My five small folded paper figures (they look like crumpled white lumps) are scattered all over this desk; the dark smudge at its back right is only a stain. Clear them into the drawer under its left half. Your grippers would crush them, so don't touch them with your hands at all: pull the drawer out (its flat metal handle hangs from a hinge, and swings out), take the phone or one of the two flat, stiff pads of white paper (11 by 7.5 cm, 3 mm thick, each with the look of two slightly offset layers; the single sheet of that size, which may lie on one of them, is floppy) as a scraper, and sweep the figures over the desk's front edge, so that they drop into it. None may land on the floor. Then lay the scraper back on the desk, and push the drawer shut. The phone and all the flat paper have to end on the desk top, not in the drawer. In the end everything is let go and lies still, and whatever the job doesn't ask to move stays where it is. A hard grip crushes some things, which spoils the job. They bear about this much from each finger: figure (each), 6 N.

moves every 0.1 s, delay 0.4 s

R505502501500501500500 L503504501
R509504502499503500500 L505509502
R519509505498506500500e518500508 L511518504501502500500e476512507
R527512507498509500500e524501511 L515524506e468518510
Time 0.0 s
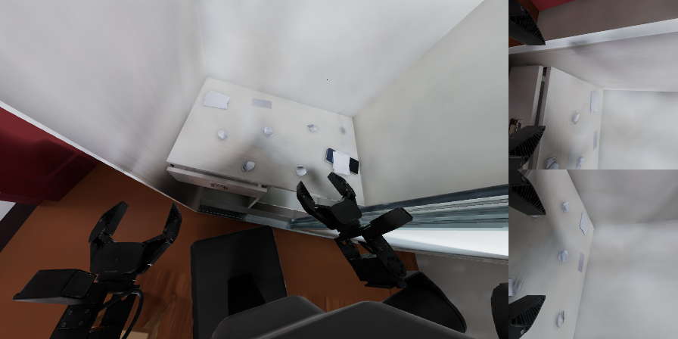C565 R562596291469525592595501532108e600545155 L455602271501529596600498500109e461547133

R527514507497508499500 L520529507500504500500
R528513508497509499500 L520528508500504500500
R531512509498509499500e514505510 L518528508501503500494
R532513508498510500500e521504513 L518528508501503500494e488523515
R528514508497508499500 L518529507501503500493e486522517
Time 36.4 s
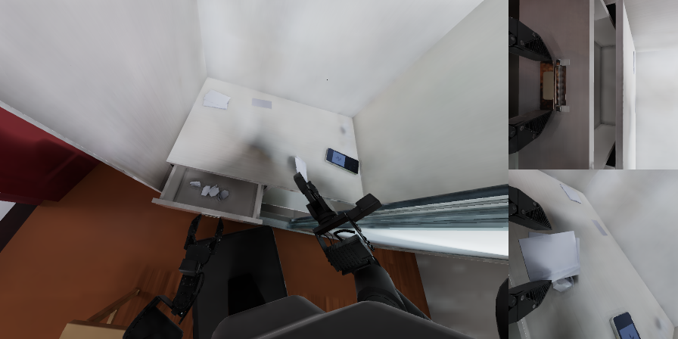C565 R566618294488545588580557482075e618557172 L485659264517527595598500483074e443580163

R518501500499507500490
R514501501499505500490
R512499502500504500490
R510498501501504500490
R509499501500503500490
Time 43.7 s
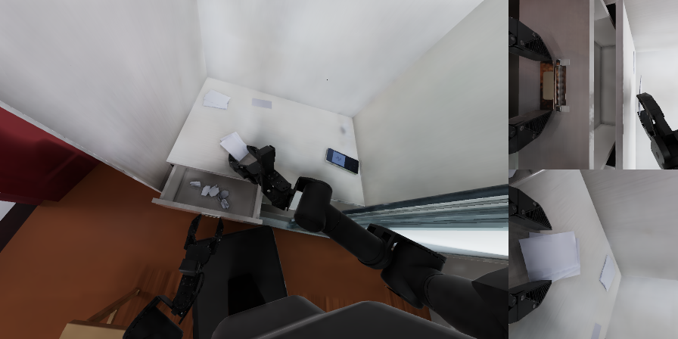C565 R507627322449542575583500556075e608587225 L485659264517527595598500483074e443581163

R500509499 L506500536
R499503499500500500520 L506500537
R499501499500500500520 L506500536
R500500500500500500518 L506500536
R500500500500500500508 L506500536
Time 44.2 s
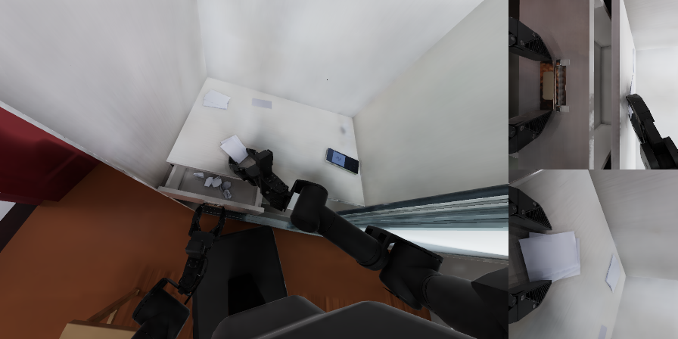C565 R507633322449542575583500556075e607588224 L487659276517527595598500483074e444584168

R501496499 L505500532
R501493499 L505500528
R504484496 L503500519
R507477492 L502500513
R509473488500500500507 L501500506
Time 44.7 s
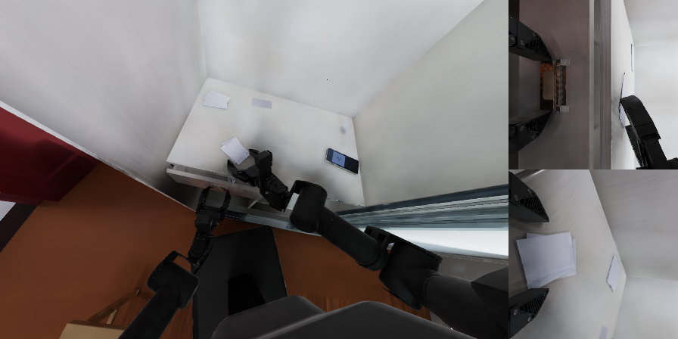C565 R507633321449542575583500556094e608587224 L490659294517527595598500483074e448589177

R510473486500500500507 L500500503
R511474485500500500510 L500500501500500500521
R511475485500500500507 L500500501500500500521e494500505
R508481489501500500506e509494490 L499499497500500500519e492499503
R505487493e505497491 L501502490499501501509
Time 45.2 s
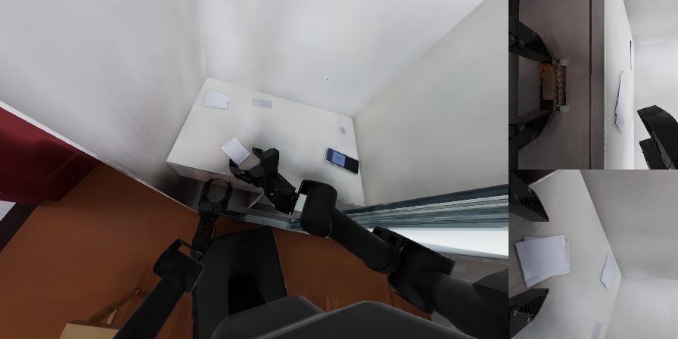C565 R509624318449543575583500556097e612585222 L492659301517527595598500483074e449591182

R502495496 L498500480
R501497499 L497496473
L497493472498501500507
L497491475498501500507
L497494481498500501506
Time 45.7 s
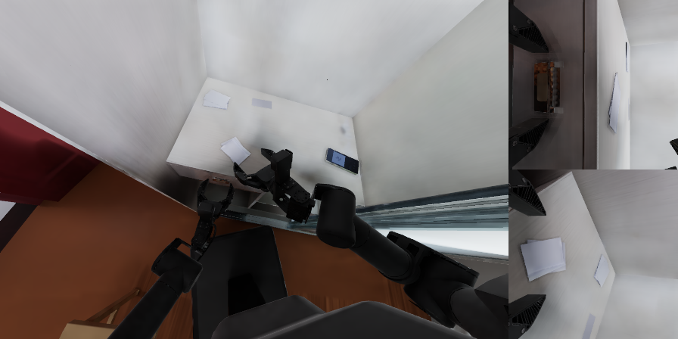C565 R513615312449542575583499556107e617582219 L491656301517524596599500483094e447590181

L498497483498500501508
L499497485498500500506
L498499486
L499500488
L498502489
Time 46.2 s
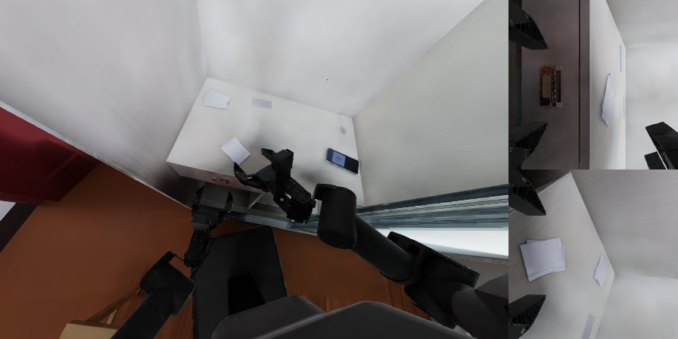C565 R513615312449542575583499556107e617582219 L490650292517524595598500482101e442586174

L499503491
L499503491
L499502490
L499502490
L499504492
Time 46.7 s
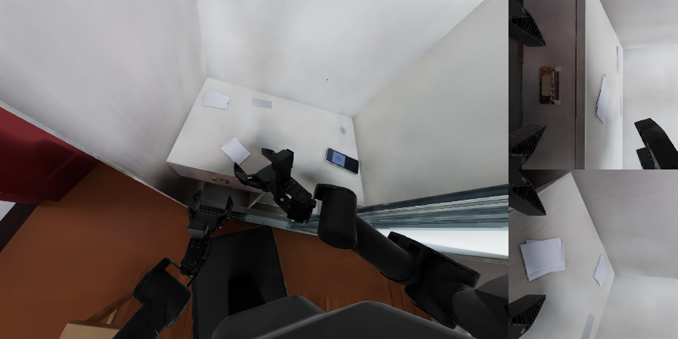C565 R513614312449542575583499556107e617582219 L489646288517524595598499482106e439584170

L499505494
L499507494
L500507495
L500507495
L500507495
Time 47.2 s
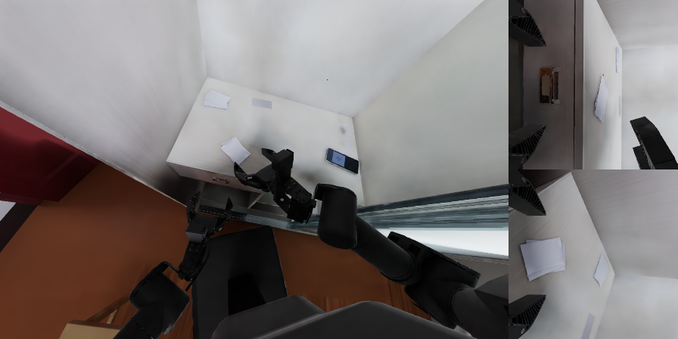C565 R513614312449542575583499556107e617582219 L489644286517524595598499482106e438582169

L500506495
L500504497
L500502498
hold
hold
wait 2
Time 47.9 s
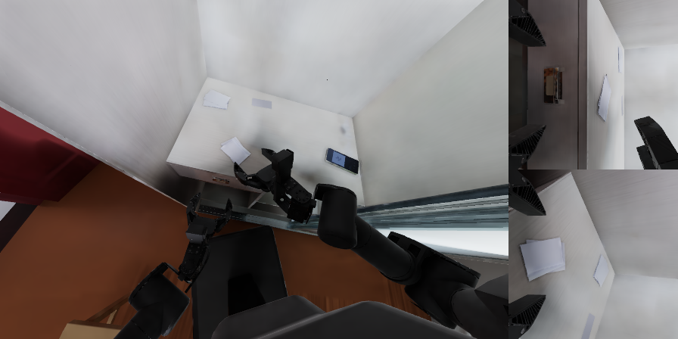C565 R513614312449542575583499556107e617582219 L489646285517526595598500482106e438582168

hold
hold
hold
hold
hold
